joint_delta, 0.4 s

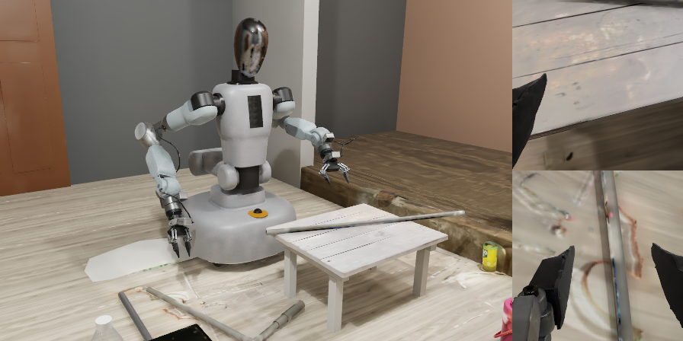R joints -118 62 50 113 11 -20 -10, 219 -422 202, 61 -5 -79, 21 -95 23, 51. L joints 123 -65 -69 -135 -33 26 23, 288 336 403, 76 -20 -62, -25 -97 1, 92. Camera 1815 -1054 1014, -82 50 -26, 52 85 0

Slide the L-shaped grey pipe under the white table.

R511463465412454440511499
